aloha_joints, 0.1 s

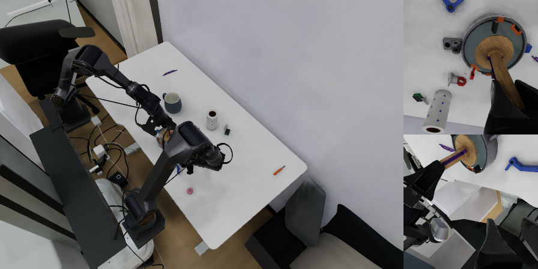R joints -3 129 -52 58 64 -41, 240 -140 139, -30 77 -56, -32 -64 -70, 36. L joints -49 125 -73 24 39 92, 296 23 127, 24 7 -97, -32 95 -1, 20. Camera -2 -611 1095, 34 43 -84, 78 -62 0
[-0.856, 2.187, -1.281, 0.419, 0.681, 1.611, 0.20, -0.049, 2.258, -0.915, 1.019, 1.114, -0.711, 0.36]

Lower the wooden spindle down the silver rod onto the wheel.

[-0.856, 2.189, -1.277, 0.421, 0.673, 1.617, 0.40, -0.049, 2.258, -0.915, 1.019, 1.114, -0.711, 0.37]
